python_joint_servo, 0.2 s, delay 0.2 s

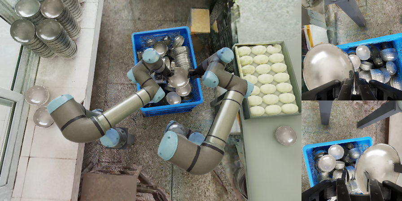R joints 65 -105 109 -86 -73 -26, 403 -229 302, 0 34 -94, 0 94 34, 37. L joints 41 -92 108 -123 -103 -50, 402 -78 281, 0 -35 -94, 0 94 -35, 4. Camera -6 -14 1343, 23 3 -97, 5 -100 -2
right.servo_j([1.127, -1.824, 1.902, -1.507, -1.270, -0.452])
right.gripper.move(0.037)
left.servo_j([0.708, -1.600, 1.884, -2.140, -1.802, -0.881])
left.gripper.move(0.004)

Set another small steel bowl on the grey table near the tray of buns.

right.servo_j([1.160, -1.826, 1.972, -1.585, -1.265, -0.419])
right.gripper.move(0.000)
left.gripper.move(0.000)
